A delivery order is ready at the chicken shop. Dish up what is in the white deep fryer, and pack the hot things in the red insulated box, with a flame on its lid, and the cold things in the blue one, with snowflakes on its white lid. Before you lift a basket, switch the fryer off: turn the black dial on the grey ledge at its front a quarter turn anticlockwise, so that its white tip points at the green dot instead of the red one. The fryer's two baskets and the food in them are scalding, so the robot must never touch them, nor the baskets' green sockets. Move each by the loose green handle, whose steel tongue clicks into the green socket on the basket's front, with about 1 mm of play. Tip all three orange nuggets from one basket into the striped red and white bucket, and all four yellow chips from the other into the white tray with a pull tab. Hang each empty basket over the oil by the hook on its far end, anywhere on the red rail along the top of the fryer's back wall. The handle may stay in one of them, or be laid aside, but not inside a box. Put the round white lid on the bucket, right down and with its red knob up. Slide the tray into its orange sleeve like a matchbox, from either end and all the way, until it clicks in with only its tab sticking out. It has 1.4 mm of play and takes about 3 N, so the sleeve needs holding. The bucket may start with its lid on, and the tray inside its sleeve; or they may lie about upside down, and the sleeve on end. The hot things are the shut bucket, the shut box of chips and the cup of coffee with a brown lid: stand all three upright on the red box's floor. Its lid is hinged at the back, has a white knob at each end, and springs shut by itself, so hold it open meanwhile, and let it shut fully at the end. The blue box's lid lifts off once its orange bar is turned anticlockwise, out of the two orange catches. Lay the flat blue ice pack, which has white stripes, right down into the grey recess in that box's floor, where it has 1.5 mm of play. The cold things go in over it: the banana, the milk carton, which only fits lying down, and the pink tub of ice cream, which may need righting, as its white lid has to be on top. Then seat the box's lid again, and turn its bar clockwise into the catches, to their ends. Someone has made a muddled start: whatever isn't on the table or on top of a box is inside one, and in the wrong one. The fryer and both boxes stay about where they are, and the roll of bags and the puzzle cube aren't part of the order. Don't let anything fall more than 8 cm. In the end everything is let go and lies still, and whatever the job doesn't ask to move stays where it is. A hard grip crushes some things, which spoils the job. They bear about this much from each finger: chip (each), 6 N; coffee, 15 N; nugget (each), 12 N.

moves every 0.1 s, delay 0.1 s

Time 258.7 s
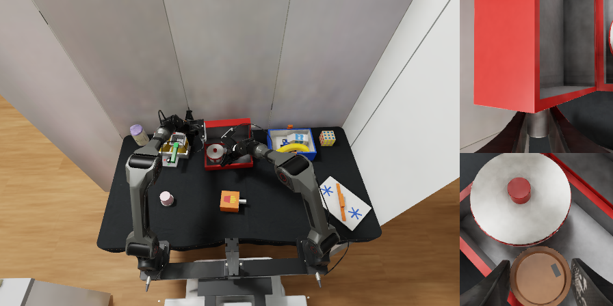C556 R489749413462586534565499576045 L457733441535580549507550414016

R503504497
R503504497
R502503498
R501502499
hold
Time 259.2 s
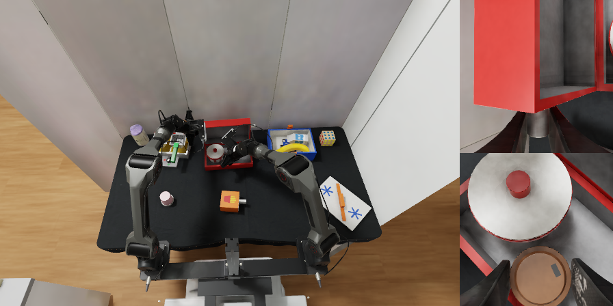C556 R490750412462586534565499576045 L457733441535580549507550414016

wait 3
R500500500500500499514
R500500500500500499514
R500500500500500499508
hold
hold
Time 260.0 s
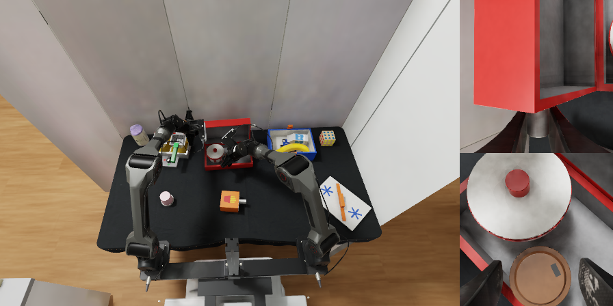C556 R490750412463586534565499576058 L457733441535580549507550414016

hold
R505489495
R510478490
R514470484
R515466482499499500500
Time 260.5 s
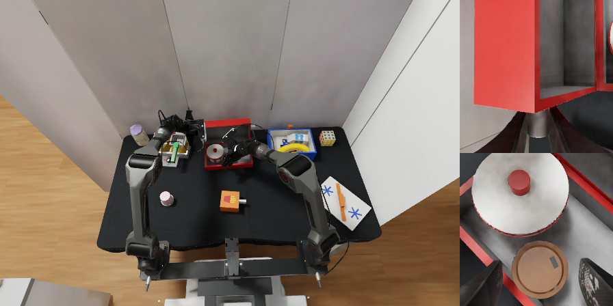C556 R491746411463586534565498576059 L457733441535580549507550414016

R516472474498495497500
R516477466497492494500
R515484465497491493500
R514488462497489492476
R511491457496486491476
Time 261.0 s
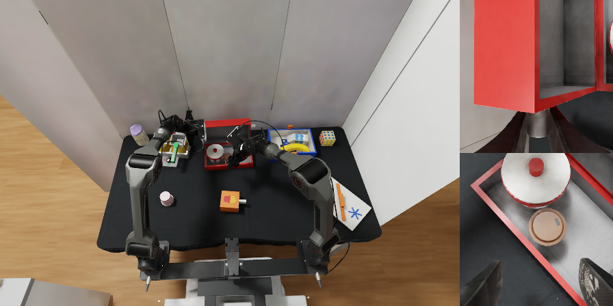C556 R498735401465589530560497580053 L457733441535580549507550414016

R509493458496486491487
R509495457496485491500
R510497455496485491500
R508498460497486492500
R508500458496485492500
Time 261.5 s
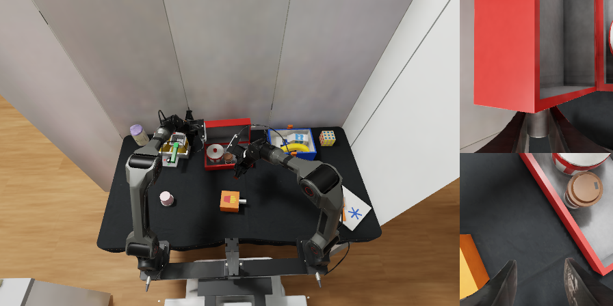C556 R503731384471594519543495590035 L457733441535580549507550414016

R509501456496484492500
R508502461496486493500
R508504461496486493500
R508506462496487494500
R507507464496487494500
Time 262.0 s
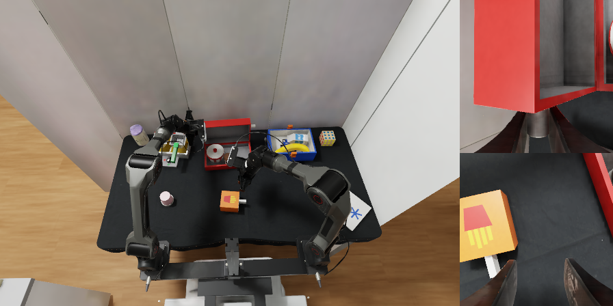C556 R506731371476596511527496596035 L457733441535580549507550414016

R506506472497490495500
R504507478497491496500
R504508481498493497500
R503509482498493497500
R503508484498494498500
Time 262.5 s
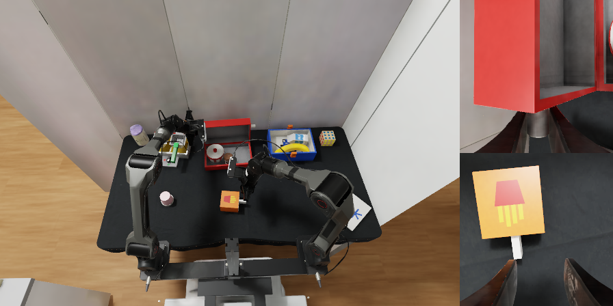C556 R507734362480598505516498599035 L457733441535580549507550414016

R502507487498495498500
R501506489499496499500
R501506489499496499500
R501506488499496499500
R500505491499496499500
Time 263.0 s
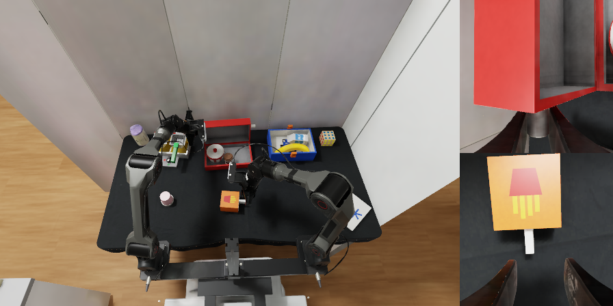C556 R508736359483598503511499599035 L457733441535580549507550414016

R500503493500497500500
R499501495
R500501496
R499501496
R500501497
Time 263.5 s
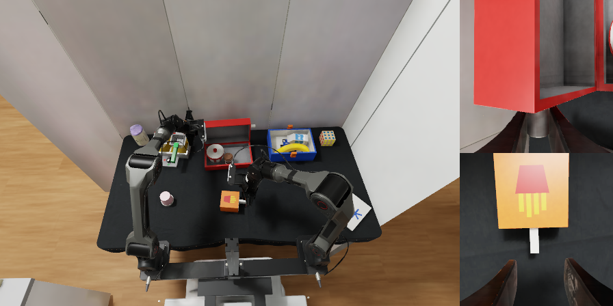C556 R509737357483599502510500600035 L457733441535580549507550414016

R500500497
hold
hold
hold
hold
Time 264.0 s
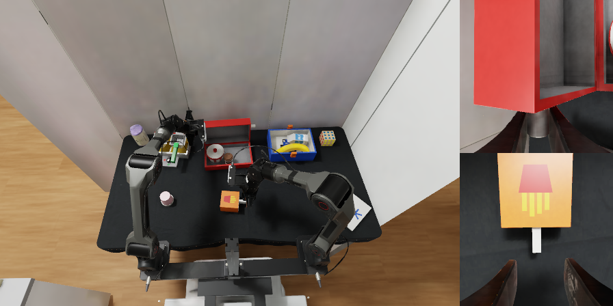C556 R509737357483599502508499600035 L457733441535580549507550414016

hold
R498514499
R496528499
R494539499
R493544499
R494537500
R494530501
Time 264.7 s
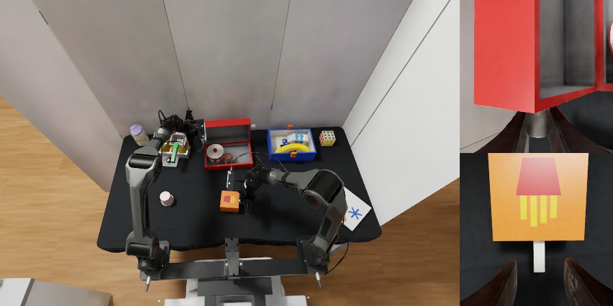C556 R507750356483598503508499600035 L457733441535580549507550414016

R496518501
R498510500
R500505499
R501504498
R501503498
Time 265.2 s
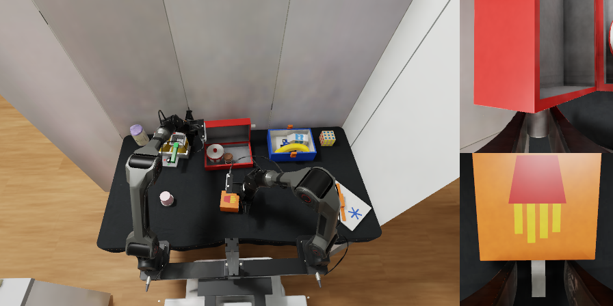C556 R506754357482598503508499600035 L457733441535580549507550414016

R500502499
hold
hold
R500500500499500500466
R500500500499500500466
